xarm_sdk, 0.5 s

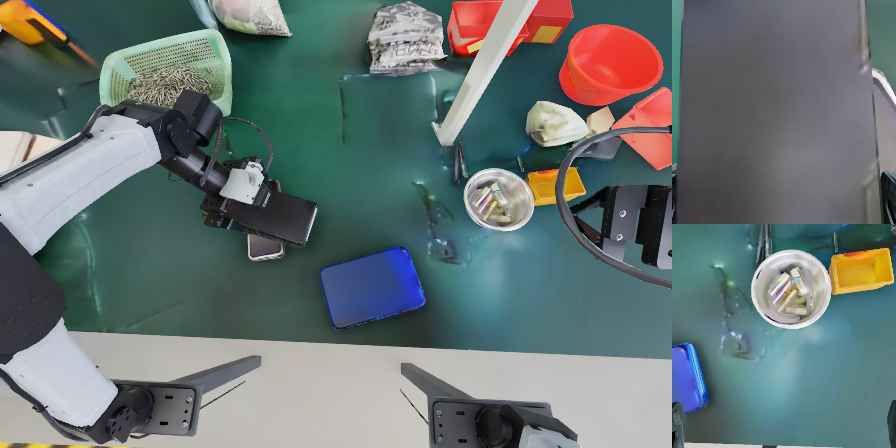R 278 -346 309, 47 3 -88, 4 -100 -1, 98. L 369 130 65, -15 -51 -85, -96 27 0, 97. Camera 152 -50 619, 32 4 -95, 4 -100 -2
right.set_servo_cartesian([277.7, -346.0, 308.8, -179.5, -28.0, 2.1])
right.set_gripper_position(850)
left.set_servo_cartesian([368.7, 129.7, 64.5, 179.8, -32.0, -105.8])
left.set_gripper_position(840)

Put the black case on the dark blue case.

right.set_servo_cartesian([277.8, -346.0, 308.8, -179.5, -28.0, 2.1])
left.set_servo_cartesian([344.5, 76.2, 119.0, 179.6, -32.0, -96.9])
left.set_gripper_position(715)
